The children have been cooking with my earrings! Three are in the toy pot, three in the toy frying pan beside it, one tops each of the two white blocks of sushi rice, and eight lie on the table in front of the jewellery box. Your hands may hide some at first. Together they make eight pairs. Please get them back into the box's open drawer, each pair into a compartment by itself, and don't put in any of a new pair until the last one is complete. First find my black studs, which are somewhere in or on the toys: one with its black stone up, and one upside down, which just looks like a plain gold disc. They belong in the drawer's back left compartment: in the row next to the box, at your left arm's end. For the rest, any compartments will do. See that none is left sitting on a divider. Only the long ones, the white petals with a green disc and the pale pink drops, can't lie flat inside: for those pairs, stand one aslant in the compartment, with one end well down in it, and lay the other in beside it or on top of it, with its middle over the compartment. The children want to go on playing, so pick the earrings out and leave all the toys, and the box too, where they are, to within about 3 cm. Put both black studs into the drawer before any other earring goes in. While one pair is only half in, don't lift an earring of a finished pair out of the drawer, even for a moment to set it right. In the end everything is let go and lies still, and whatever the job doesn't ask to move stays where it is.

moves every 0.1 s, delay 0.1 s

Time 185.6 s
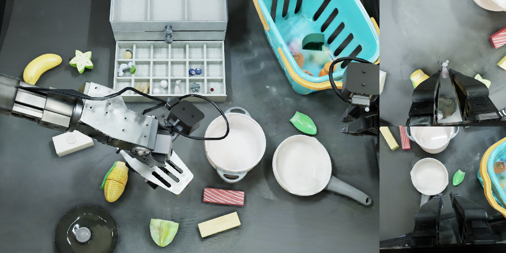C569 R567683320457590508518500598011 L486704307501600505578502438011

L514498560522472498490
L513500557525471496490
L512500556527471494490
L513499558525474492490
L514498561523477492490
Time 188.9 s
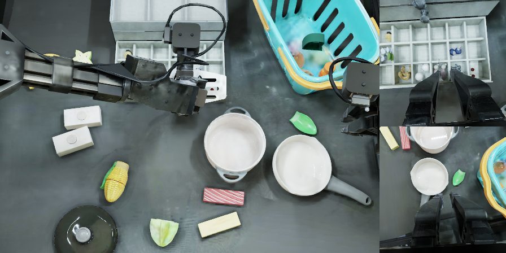C569 R567683320457590508518500598011 L500705352500583556600500500016

L498501500
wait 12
L502486500500501498500
L503473500
L494460500496510501500
L485453499492520505500
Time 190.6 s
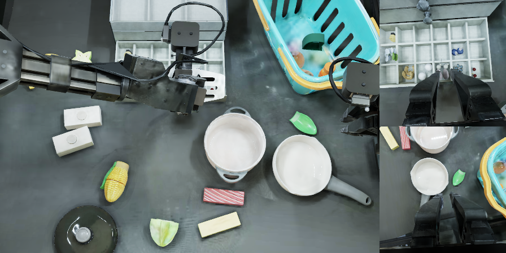C569 R567683320457590508518500598011 L499702352499584555600502497016

L480460500489529506508
L480471499488534506508
L483479499489537505510
L485483498489538503506
L486485497490539501508
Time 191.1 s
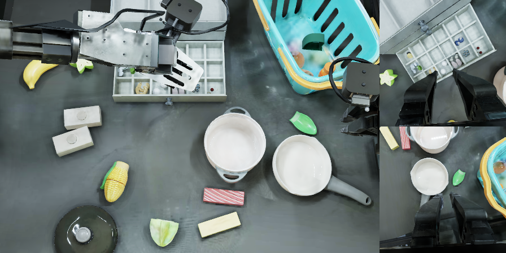C569 R567683320457590508518500598011 L490690352511592538585511448027

L486486497491539499506
L486485497493539497508
L485484496494539496505
L480482497496538494500
L476481497496538492500
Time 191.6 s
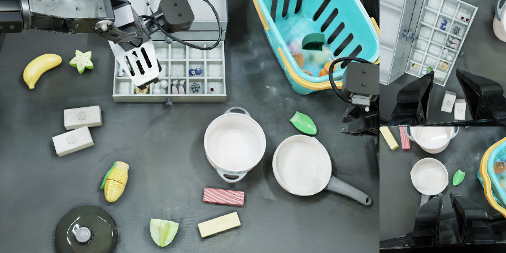C569 R567683320457590508518500598011 L482685352525596514534505406038

L476481497497527492500
L478482497497517493500
L488489496498508496500
L496494496499503497500
L501498496
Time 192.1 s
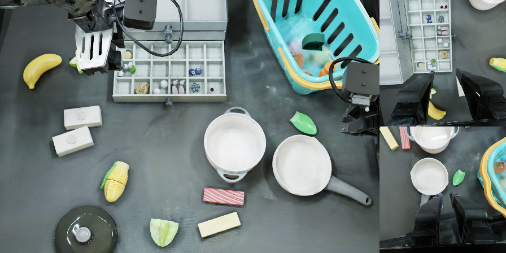C569 R567683320457590508518500598011 L472679352534594501500501400038

L502498497
L503498497
L503497498
L502498498
L502499498
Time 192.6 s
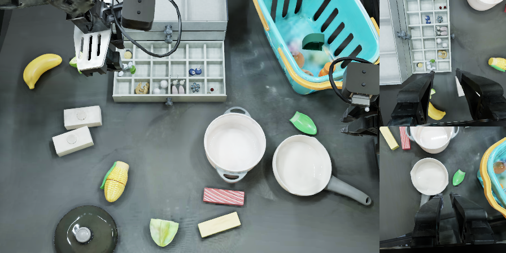C569 R567683320457590508518500598011 L472679352535594501500501400038

hold
hold
hold
hold
hold
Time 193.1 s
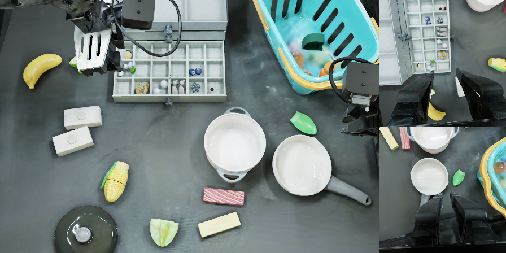C569 R567683320457590508518500598011 L472679352536593500500501400038

hold
hold
hold
hold
hold
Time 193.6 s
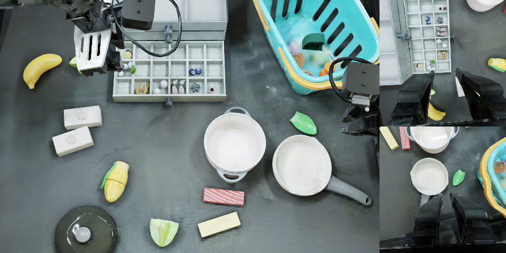C569 R567683320457590508518500598011 L472679352536593500500501400038

hold
hold
hold
hold
hold
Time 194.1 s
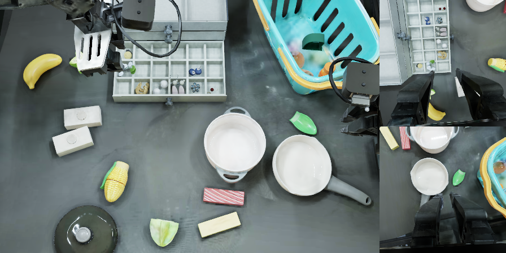C569 R567683320457590508518500598011 L472679351536593500500501400038

done
